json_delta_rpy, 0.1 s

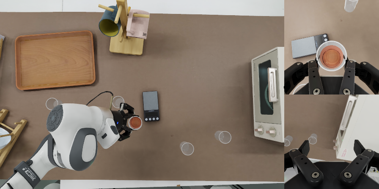R 502 -452 373, -8 -5 -100, 22 -98 3, 87. L 389 11 114, -8 -57 -82, -99 16 -1, 50. Camera 434 -16 865, 9 0 -100, 0 -100 0

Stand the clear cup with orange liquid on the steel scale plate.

{"left": {"position": {"x": 10.2, "y": -7.6, "z": 0.5}, "rotation": {"roll": 0.0, "pitch": 0.0, "yaw": 0.7}, "grip": 0.58}}
